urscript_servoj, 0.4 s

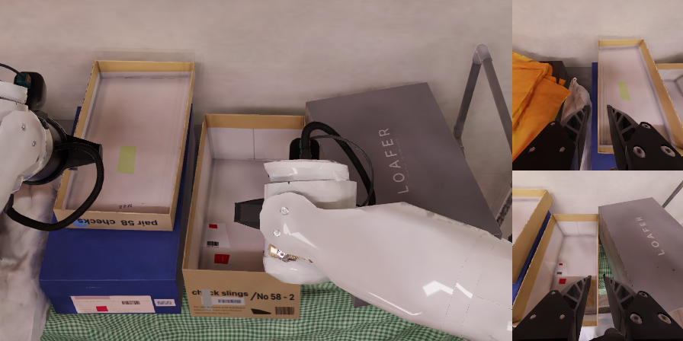R joints 19 -71 -17 -83 159 19 -67, 568 -32 128, 53 -5 -84, -6 -100 2, 24. L joints -30 -53 38 -67 -139 47 25, 645 268 148, 54 -3 -84, -6 -100 0, 26. Camera 90 22 908, 58 0 -82, 0 -100 0
servoj([0.3376, -1.2308, -0.2930, -1.4425, 2.7804, 0.3396, -1.1751]) # right
rq_move(187) # right
servoj([-0.5253, -0.9193, 0.6704, -1.1688, -2.4222, 0.8123, 0.4338]) # left
rq_move(179) # left

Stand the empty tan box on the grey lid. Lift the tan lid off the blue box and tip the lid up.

servoj([0.2395, -1.2903, -0.3410, -1.3061, 2.6892, 0.3403, -1.0714]) # right
rq_move(191) # right
servoj([-0.3901, -1.0106, 0.6765, -0.9962, -2.3384, 0.7680, 0.3110]) # left
rq_move(181) # left
